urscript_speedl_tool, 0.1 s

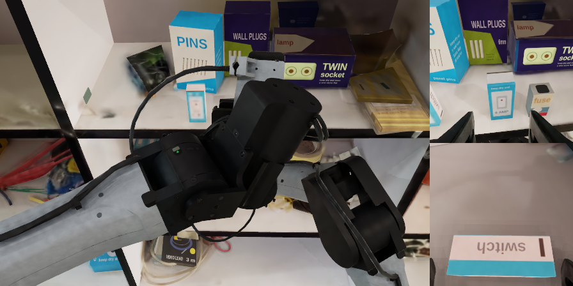R -71 709 541, -75 61 24, 31 0 95, 96. L 48 332 403, 13 25 96, 99 -1 -13, 42. Camera 728, -2 71 70, 100 3 0

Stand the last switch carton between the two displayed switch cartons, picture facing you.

speedl(in_tool([0.000, 0.000, 0.000, 0.00, 0.00, 0.00]), a=5) # right
rq_move(4) # right
speedl(in_tool([0.000, 0.000, 0.000, 0.00, 0.00, 0.00]), a=5) # left
rq_move(145) # left
